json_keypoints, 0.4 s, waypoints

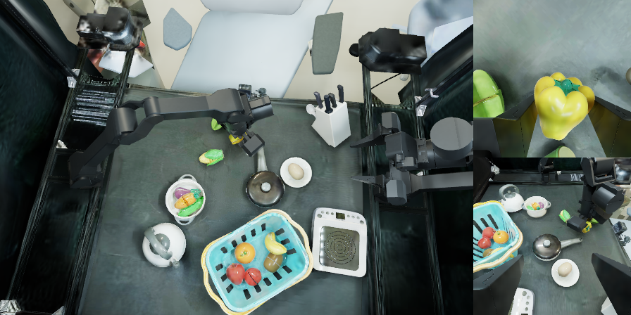R 5 -263 301, 3 81 -58, 100 -3 1, 69. L 161 1 37, 10 -9 -99, -73 -69 -1, 44. Camera -202 -8 928, 31 1 -95, 5 -100 0
{"right": {"points": [1.4, -360.6, 370.6, -39.5, -261.5, 300.5, 49.8, -264.5, 301.2]}, "left": {"points": [149.3, 11.9, 155.5, 137.5, -21.1, 36.3, 184.2, 23.0, 36.8]}}

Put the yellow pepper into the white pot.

{"right": {"points": [1.3, -360.5, 370.5, -39.5, -261.6, 300.3, 49.6, -264.4, 301.1]}, "left": {"points": [43.6, 79.6, 232.8, 26.7, 52.4, 114.1, 68.6, 85.3, 112.6]}}
